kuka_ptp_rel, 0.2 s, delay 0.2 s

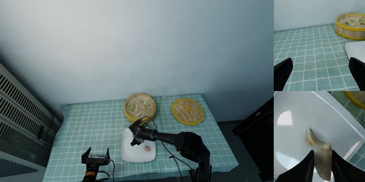R joints 58 112 -81 -15 61 33, 238 17 80, 20 -6 -98, 53 -84 16, 27. L joints -5 -1 0 -8 23 11, 172 272 152, 94 -10 -34, -14 -99 -9, 99. Camera -87 51 953, 65 -4 -75, -10 -99 -3

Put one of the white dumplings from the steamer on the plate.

R: PTP_REL {A1 2.44, A2 0.83, A3 2.09, A4 -0.30, A5 -2.03, A6 2.69}
R: GRIP(19.8)
